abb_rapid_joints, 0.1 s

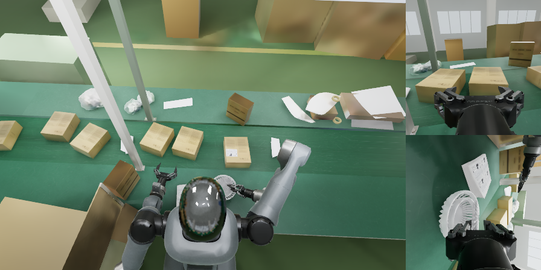R joints -136 -63 12 123 -3 -15 65, 310 -164 119, 42 74 -53, 26 45 85, 29. L joints 109 -72 -35 -130 -16 15 -2, 424 226 173, 96 -13 -26, -14 -99 -3, 102. Camera -164 2 1410, 55 1 -83, 4 -100 1
T_ROB_R: MoveAbsJ [-135.9,-63.2,11.9,122.5,-2.7,-15.2,65.0], vmax, fine, tool0;
T_ROB_R: g_MoveTo 28.8;
T_ROB_L: MoveAbsJ [108.9,-71.6,-34.8,-130.2,-15.8,14.8,-2.3], vmax, fine, tool0;
T_ROB_L: g_MoveTo 101.8;

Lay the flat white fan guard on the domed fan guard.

T_ROB_R: MoveAbsJ [-139.0,-61.5,11.4,119.8,-3.9,-15.7,66.3], vmax, fine, tool0;
T_ROB_R: g_MoveTo 30.3;
